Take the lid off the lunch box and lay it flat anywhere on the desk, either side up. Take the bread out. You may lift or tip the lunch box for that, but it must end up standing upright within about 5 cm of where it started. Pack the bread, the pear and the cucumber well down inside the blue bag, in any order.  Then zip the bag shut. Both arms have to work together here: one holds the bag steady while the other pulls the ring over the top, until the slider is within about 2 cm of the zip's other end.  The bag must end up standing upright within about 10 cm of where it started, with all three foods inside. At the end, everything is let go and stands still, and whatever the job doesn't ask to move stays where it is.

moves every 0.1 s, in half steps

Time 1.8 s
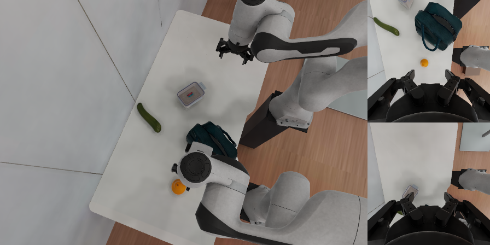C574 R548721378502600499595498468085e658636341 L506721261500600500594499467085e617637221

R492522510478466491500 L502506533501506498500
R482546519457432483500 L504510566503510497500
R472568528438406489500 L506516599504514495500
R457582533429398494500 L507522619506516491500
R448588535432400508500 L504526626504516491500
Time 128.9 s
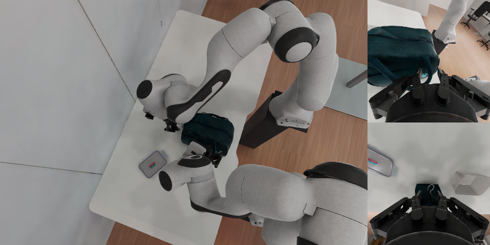C574 R492766323534594491530499596044e572650362 L532760291558570542578469445045e574629236

R489380511497500497521 L499482491
R495372502493500495540 L485466483
R499366497491500494528 L471452476
R503402493490500494521 L451434466500498500517
R507438492490500494510 L434422459502498501517
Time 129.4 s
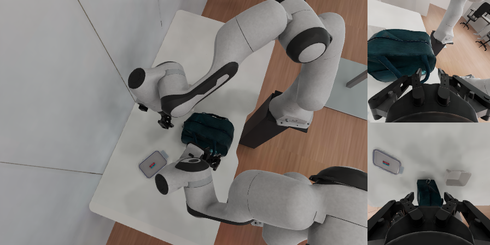C574 R489746325533594494531496595085e577645359 L529753287558570541578467446053e577629234

R510472491488498493500 L423412455502498501538
R513490490486498492500 L418408451500500500526
R513494490486498492500 L440436468500500500522
R511494489486498492500 L461466485500500500510
R509494495490498494500 L483492500
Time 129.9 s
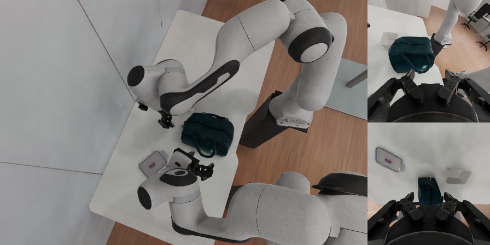C574 R491744324535593491530498595085e578644359 L518740279556571543579469447085e580629231

R503496497493500497500 L496504505
L498506506
R497498497 L498508506
R497500497 L496508505
R497502497 L496508505
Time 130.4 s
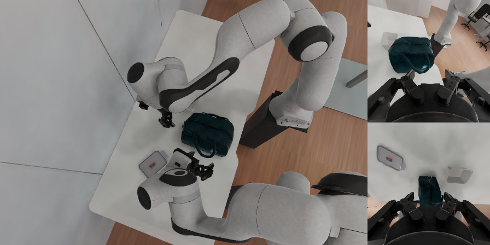C574 R491743324535593489530500595085e578644360 L518740279557570543579469447085e580629231

R499502497 L496508505
L496506505
L494504504
L494500504
L495500502
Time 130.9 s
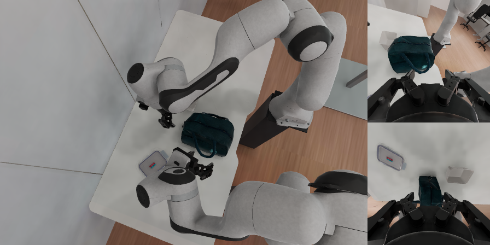C574 R491744324536593488530500595085e578645360 L518741280558570542578467447085e578629232

hold
hold
hold
hold
hold
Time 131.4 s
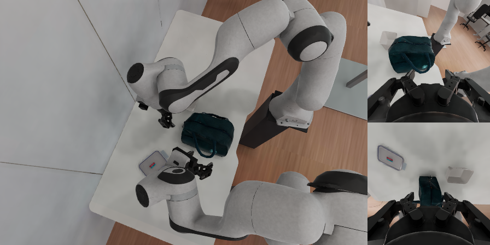C574 R491744324535593488530501595085e578645360 L517741280558570542578467447085e578629232

hold
hold
hold
hold
hold
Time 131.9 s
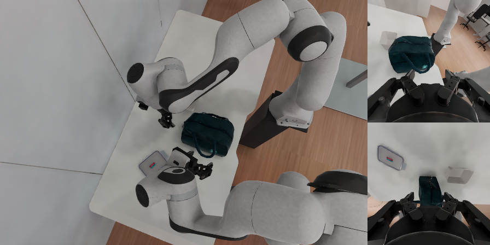C574 R491744324535593488530501595085e578645360 L517741280558570542578467447085e578629232

hold
hold
hold
hold
hold
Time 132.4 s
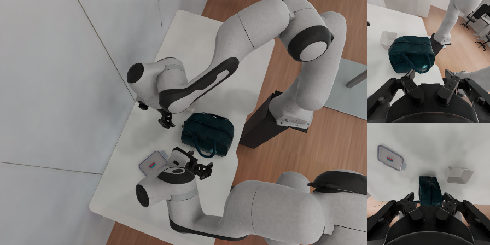C574 R491744324535593488530501595085e578645360 L517741280558570542578468446085e578629232

done
